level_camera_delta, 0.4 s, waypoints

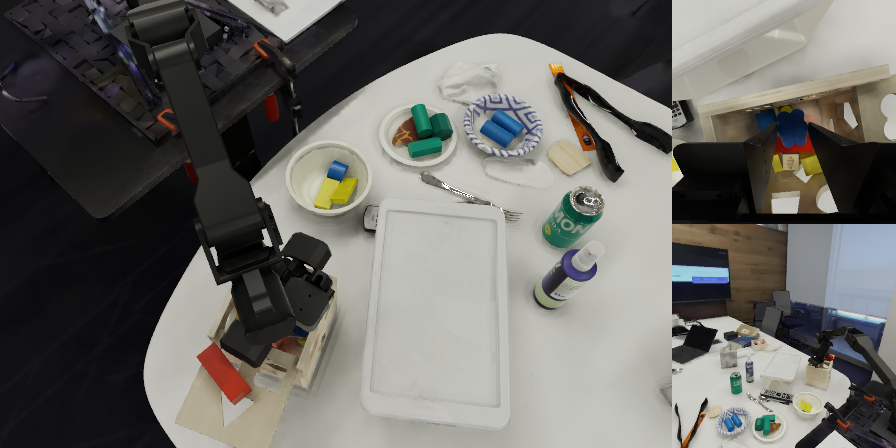R -62 736 237, 27 96 -11, -51 5 -86, 35. Camera 845, 0 88 47, 100 0 0

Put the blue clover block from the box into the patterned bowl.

R494395520499500499499
